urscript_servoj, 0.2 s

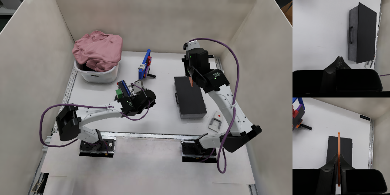R joints 32 77 96 -50 28 -1, 335 -188 374, 89 1 -46, 15 -95 26, 4. L joints -63 80 57 -20 -31 -73, 233 -14 187, 75 -33 -57, 12 -78 61, 1. Camera -200 26 988, 49 0 -87, 4 -100 2
servoj([0.5616, 1.3438, 1.6739, -0.8796, 0.4878, -0.0222]) # right
rq_move(244) # right
servoj([-1.0920, 1.3978, 1.0025, -0.3428, -0.5423, -1.2754]) # left
rq_move(253) # left

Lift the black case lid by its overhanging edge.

servoj([0.5742, 1.3727, 1.6851, -0.9224, 0.5851, -0.0568]) # right
rq_move(255) # right
servoj([-1.0573, 1.4167, 0.8257, 0.0987, -0.3155, -1.3136]) # left
rq_move(255) # left
